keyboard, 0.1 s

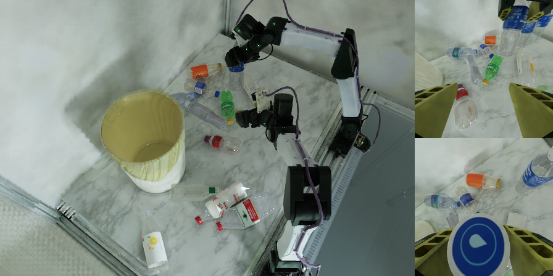R 106 833 849, -42 86 30, 82 22 52, 60. L 138 843 619, -53 45 72, 84 15 53, 81. Camera 1029, -1 86 51, 100 1 0

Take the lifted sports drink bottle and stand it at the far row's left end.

R> a2 f12 w14 i5 e3 x7 L> a10 f3 s22 k1 q4 l5 x13
